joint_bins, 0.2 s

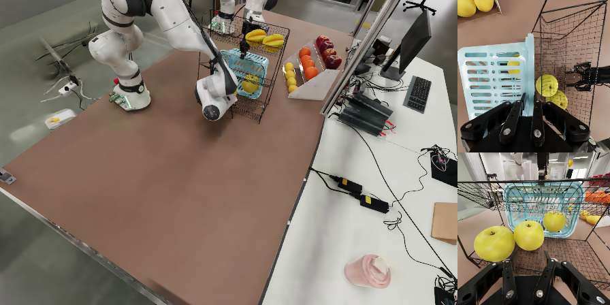R joints -5 27 5 -125 63 110 -151, 457 -311 95, -23 84 -49, 96 27 0, 62. L joints -31 36 -30 -84 11 128 -62, 437 -94 230, 1 -25 -97, 6 -97 25, 22. Camera 862 -1146 877, -22 53 -82, 88 47 7

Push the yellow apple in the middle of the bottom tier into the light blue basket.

129 134 134 126 138 131 121 157 128 128 128 128 128 128 128 0
